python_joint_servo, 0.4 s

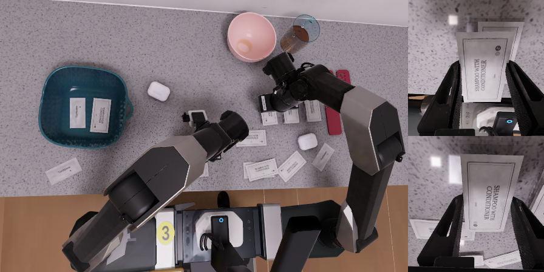R joints 28 128 -93 47 -3 21, 350 -153 36, 0 -1 -100, 12 -99 1, 46. L joints -52 120 -74 41 6 -56, 214 72 45, -1 1 -100, 8 -100 -1, 46. Camera 152 197 857, 14 -18 -97, -2 -98 18
right.servo_j([0.482, 2.233, -1.624, 0.825, -0.051, 0.367])
right.gripper.move(0.046)
left.servo_j([-0.909, 2.090, -1.299, 0.713, 0.102, -0.974])
left.gripper.move(0.046)

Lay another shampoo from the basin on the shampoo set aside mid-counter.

right.servo_j([0.468, 2.257, -1.617, 0.790, -0.044, 0.394])
right.gripper.move(0.035)
left.servo_j([-0.943, 2.133, -1.301, 0.660, 0.109, -0.998])
left.gripper.move(0.020)
